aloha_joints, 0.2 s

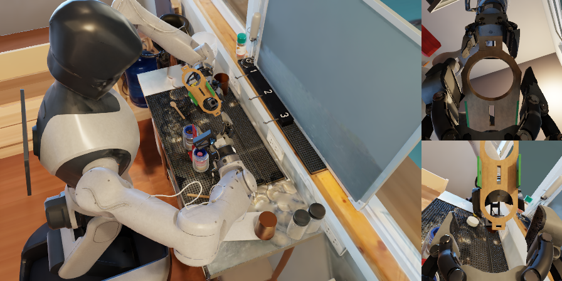R joints 31 -40 -51 -104 -38 -8 -67, 374 -48 247, -2 95 30, 85 -14 51, 94. L joints -34 -49 44 -91 -133 25 -61, 400 18 241, -18 -98 -10, 82 -20 53, 80. Camera 106 -749 1082, 22 58 -78, 93 -36 0
[-0.587, -0.860, 0.772, -1.592, -2.327, 0.431, -1.058, 0.66, 0.549, -0.704, -0.898, -1.812, -0.669, -0.134, -1.168, 0.78]

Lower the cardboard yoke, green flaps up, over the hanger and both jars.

[-0.511, -0.898, 0.722, -1.582, -2.387, 0.396, -1.046, 0.33, 0.550, -0.701, -0.899, -1.813, -0.668, -0.134, -1.159, 0.79]
